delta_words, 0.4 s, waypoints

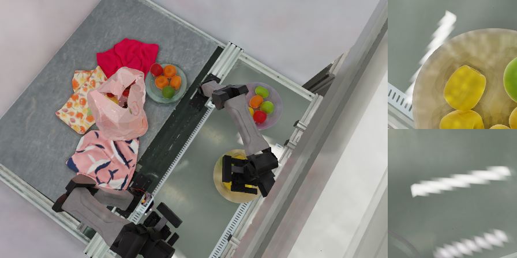R -143 852 -260, 18 97 -19, 74 -26 -62, 74. L 214 902 -41, -24 93 -27, 8 30 95, 74. Camera 1053, 0 98 19, 100 0 0

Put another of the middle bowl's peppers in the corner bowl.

R tipaway 0 L left 44 down 118 near 13 tipaway 8 ccw 7 tipleft 10 close 6
